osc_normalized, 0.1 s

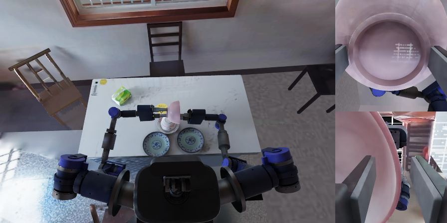R 481 -46 190, -1 99 13, -1 13 -99, 28. L 476 41 259, 0 -100 0, 1 0 100, 66. Camera -159 18 1399, 49 0 -87, -3 -100 -2

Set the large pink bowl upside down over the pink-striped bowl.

[0.000, 0.000, 0.000, 0.000, 0.000, 0.000, 0.41, -0.007, 0.002, -0.014, 0.007, 0.007, -0.003, -0.33]
